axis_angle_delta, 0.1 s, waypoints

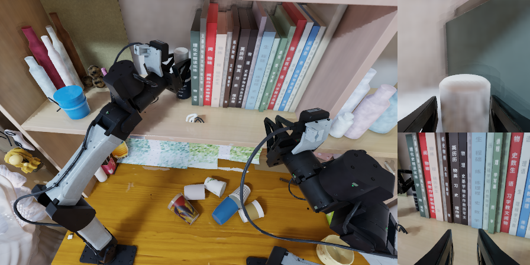R 199 -179 560, 92 37 11, 37 -93 0, 26. L 394 63 597, 82 -52 24, -53 -85 1, 53. Camera -130 -31 868, 67 5 -74, 8 -100 1

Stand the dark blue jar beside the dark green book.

right position: 0.0 0.0 0.0; rotation: 0.12 0.08 -0.99 0.4; gripper: 2.6
left position: -0.1 -0.4 -1.7; rotation: 0.57 0.82 0.04 3.9; gripper: 5.3
